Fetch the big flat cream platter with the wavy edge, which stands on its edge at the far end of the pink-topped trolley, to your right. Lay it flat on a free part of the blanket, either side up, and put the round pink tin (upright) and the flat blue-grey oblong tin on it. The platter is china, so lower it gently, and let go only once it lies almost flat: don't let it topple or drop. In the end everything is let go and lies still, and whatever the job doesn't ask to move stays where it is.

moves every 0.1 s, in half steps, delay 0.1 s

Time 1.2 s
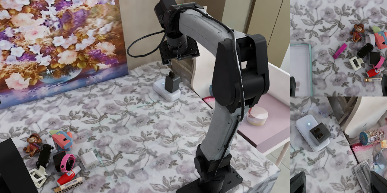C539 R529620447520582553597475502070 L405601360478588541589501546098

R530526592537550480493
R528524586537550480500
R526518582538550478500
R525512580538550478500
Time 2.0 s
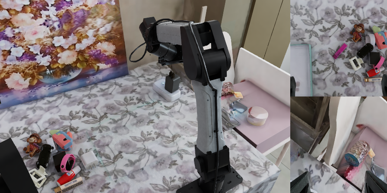C539 R535637474563559551577461450062 L405601360478588541589501546098

R528510551533548475500
R530508541528542477500
R529502522521534480500
R531498514516524481500
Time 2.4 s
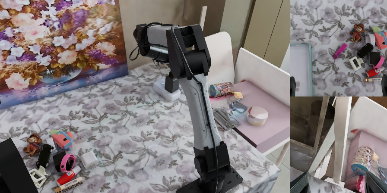C539 R535643484576548544563463432062 L405601360478588541589501546098

R533496510511518485500
R533498510508512486500
R528500512507510488500
R522502513504508489500
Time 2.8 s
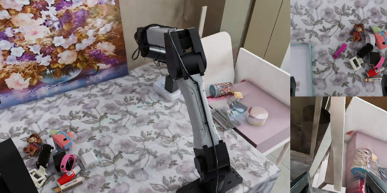C539 R538644486579545541558463427062 L405601360478588541589501546098

R517502515506506490500
R517504515503506490500
R520502514503506490500
R518502513503504490500
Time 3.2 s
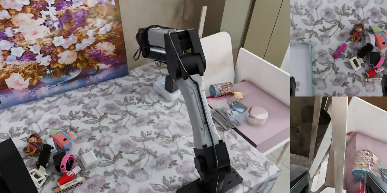C539 R539645488580544540557464426062 L405601360478588541589501546098

R517500507503504490500
R513496505503504490500
R511498502501502491500
R511498502501502491500
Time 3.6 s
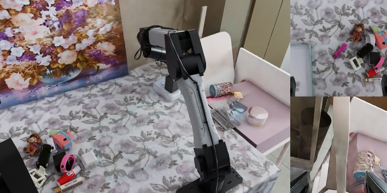C539 R540645489581543540556465425062 L405601360478588541589501546098

R511498502501502491500
R512498500499504490500
R513498498499504490500
R513498498499504490500
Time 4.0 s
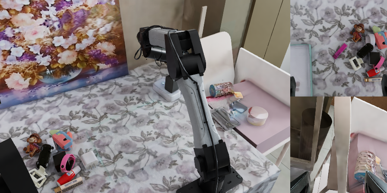C539 R540645489581543540556465425062 L405601360478588541589501546098

R512498500501504491500
R512498500501504491500
R512498500501504491500
R512498500501504491500
R512498500501504491500
R510498499500502493500
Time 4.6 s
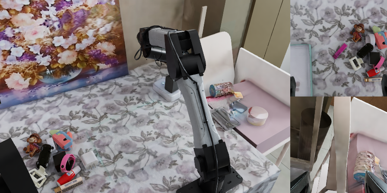C539 R540646489581542540556464425062 L405601360478588541589501546098

R507496500
R504494500
R503496499
hold
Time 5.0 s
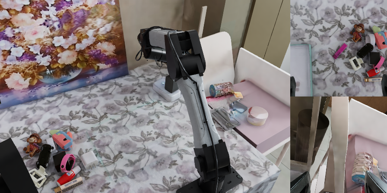C539 R541646489582541539554463425062 L405601360478588541589501546098

hold
R513502505
R526508511
R539514516
R544512519
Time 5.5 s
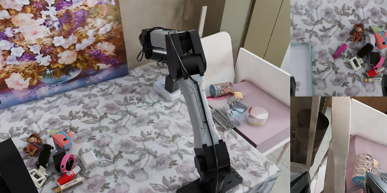C539 R544647490583540539554462425062 L405601360478588541589501546098

R533502519
R523496520505498503500
R514492520507496504500
R511492516507496504500
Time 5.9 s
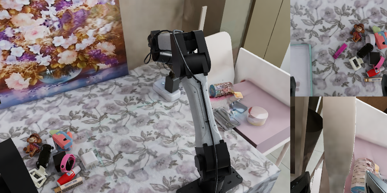C539 R551650492584540537552460425062 L405601360478588541589501546098

R511496513504496505500
R510494511504496505500
R509492512504496505500
R509494512504496505500
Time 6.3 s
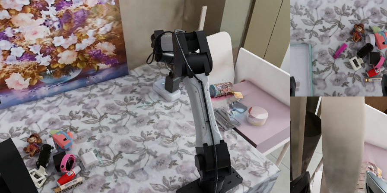C539 R554652494584539537552460424062 L405601360478588541589501546098

R507492511504496505500
R502492508503496506460
R499492506503496506460
R494492506503496506460
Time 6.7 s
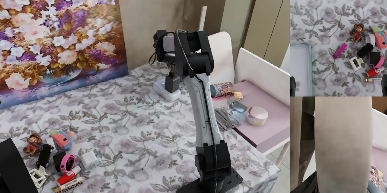C539 R556652494585538537551460424023 L405601360478588541589501546098

R493492505503496506477
R494490503501496505481
R492490502502496504481
R492490502504496505481
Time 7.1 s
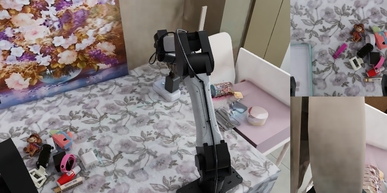C539 R556652495584539537552460424020 L405601360478588541589501546098

R492490502502496504490
R492490502504496505490
R492490502504496505490
R492490502504496505490
R491488504503496506490
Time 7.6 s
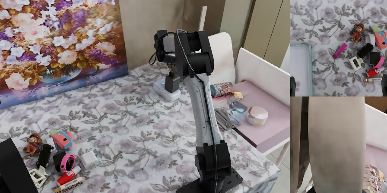C539 R556653495584539537552460424020 L405601360478588541589501546098

R491488504503496506490
R491488504503496506490
R491488504503496506490
R491488504503496506490
R491488504503496506490
R492488502503496506490
R492488502503496506490
R494488503503496506490
R494490503503496506490
R494488503503496506490
R494488503503496506490
R494490503503496506490
R494488503503496506490
R492488502503496506490
R494488503504496505490
R494488503504496505490
R494490503503496506490
R494488503503498506490
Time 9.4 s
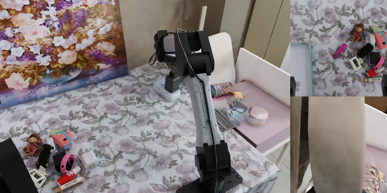C539 R556653495584539537552460424020 L405601360478588541589501546098

R494488503503498506490
R494488503503496506490
R494474503503496506490
R492460502505496507490
R491430499508496510490
R492402498513498510490
R492362498524498514490
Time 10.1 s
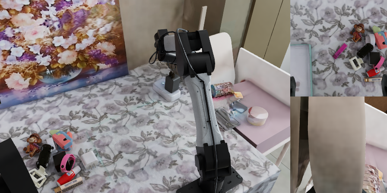C539 R556651494583541538554460426020 L405601360478588541589501546098

R492324498535500516490
R494336499536502510490
R499356502536506502490
R500346496535506500490
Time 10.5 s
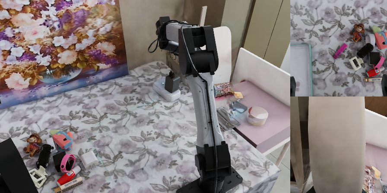C539 R554640494577548541559469425020 L405601360478588541589501546098

R498330487532506500490
R498346487529506498490
R486326469529500489490
R487360467524500486490
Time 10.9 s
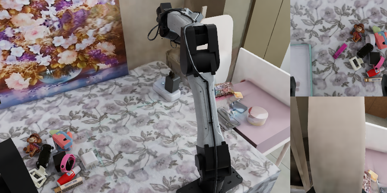C539 R553628494575549544560476424020 L405601360478588541589501546098

R475352451519494479490
R467366441516488468490
R464374428514484460490
R466382439519486460490
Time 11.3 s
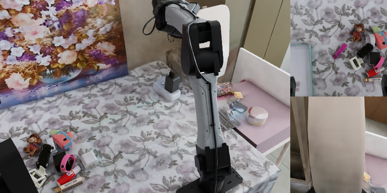C539 R548618487573547550566472430020 L405601360478588541589501546098

R466376448526486460490
R467376450530488460490
R474386450528492463490
R467386446529492466490
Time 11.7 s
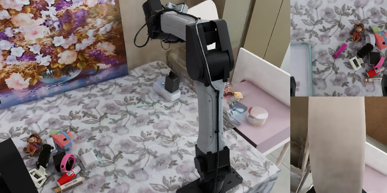C539 R540613478570538561572458444020 L405601360478588541589501546098

R462386443529490466490
R468394444529494471490
R462396443529492471490
R458398441530492473490
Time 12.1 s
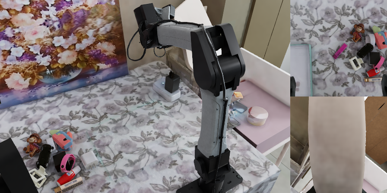C539 R532609470565527571572446456020 L405601360478588541589501546098

R462408438528494477490
R456410437526492480490
R454414436526492483490
R458420438524492486490
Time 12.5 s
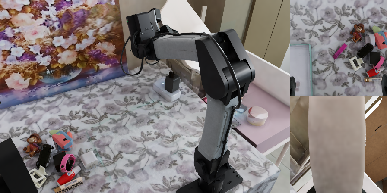C539 R523606462558517580567435465020 L405601360478588541589501546098

R454428436521492487490
R451434437520490489490
R450440436519490491490
R447448436517488491490
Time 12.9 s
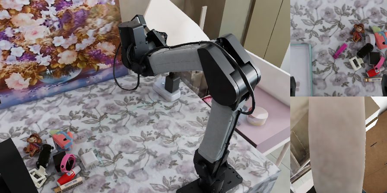C539 R513605454550509586560424473020 L405601360478588541589501546098

R445450440515486495490
R443456439514484496490
R462458454512490503490
R460468458511488502490
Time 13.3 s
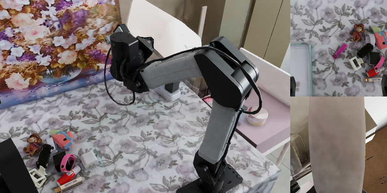C539 R502604444539503592552417480020 L405601360478588541589501546098

R453478458508486498490
R438492452506480494490
R446492466506482497490
R444500469504478493490
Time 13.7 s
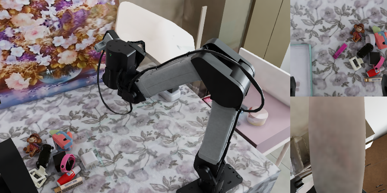C539 R494605437533501594547413485020 L405601360478588541589501546098

R442506468502476492490
R439510466501474491490
R429522463498468487490
R427530466497464485490
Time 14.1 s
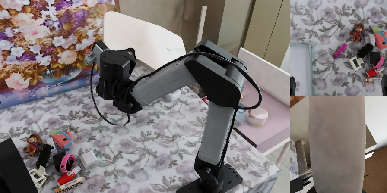C539 R487609432524501597540409491020 L405601360478588541589501546098

R438528475497468485490
R435538476496464484490
R434546475495460481490
R445536479495466488490
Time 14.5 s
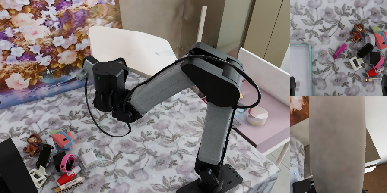C539 R482615429512503599530405499020 L405601360478588541589501546098

R446544482494464487490
R447552483492462486490
R460538486494470494490
R461548487493468491490
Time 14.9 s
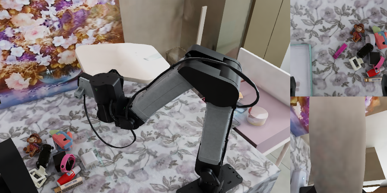C539 R476626426494510599513401511020 L405601360478588541589501546098

R462550489492466493490
R468534491496472500490
R473540495495470497490
R477544500495470497490
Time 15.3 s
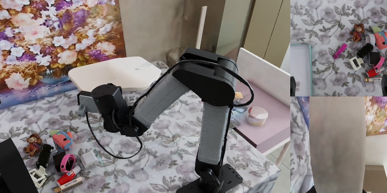C539 R473636425482518597501402519020 L405601360478588541589501546098

R481534505497474501490
R482536508500478504490
R477532507504480509490
R477522507507484516490
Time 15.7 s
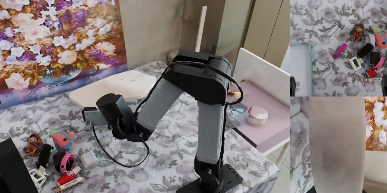C539 R474651424472531591484405527020 L405601360478588541589501546098

R479514508509488519490
R478496510513494526490
R478484515515496530490
R481488509513498526490
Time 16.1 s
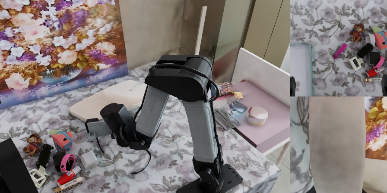C539 R473660425469532589481406527020 L405601360478588541589501546098

R484492507510498522490
R488494505508498518490
R489498503507496516490
R492500502505496515490
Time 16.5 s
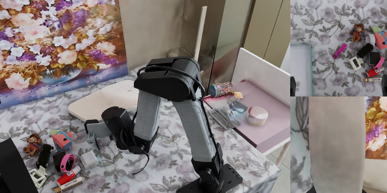C539 R472662426468528590485404525020 L405601360478588541589501546098

R493502500505498512490
R495504501505498512490
R496508500503498511490
R496510500502498508490
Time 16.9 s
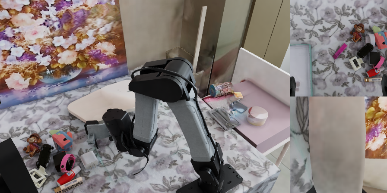C539 R472663426467526591488404523020 L405601360478588541589501546098

R496506500500498507490
R497504498501496505490
R497504498500496504490
R497504498
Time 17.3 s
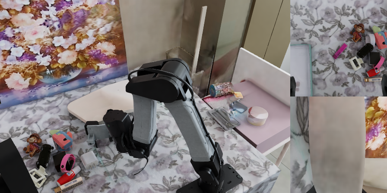C539 R472664426467525591488403523020 L405601360478588541589501546098

R497504498
R497504498
R497504498
R497504498
R497502498
